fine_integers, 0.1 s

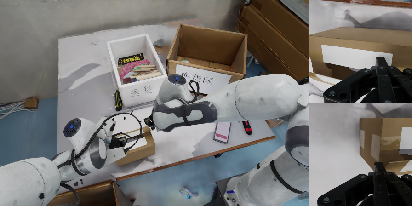R 373 -44 168, -2 27 -96, -8 96 27, 0. L 314 124 153, 5 -35 -93, -7 93 -36, 0. Camera -38 62 1032, 53 -15 -84, -27 -96 0
37254,-4420,16788,1233,-31003,-4200,44,31369,12441,15295,-1235,30518,-5608,0

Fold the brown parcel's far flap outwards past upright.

37410,-5493,16806,1193,-30975,-4278,0,30590,13605,12649,-1181,30858,-4862,46
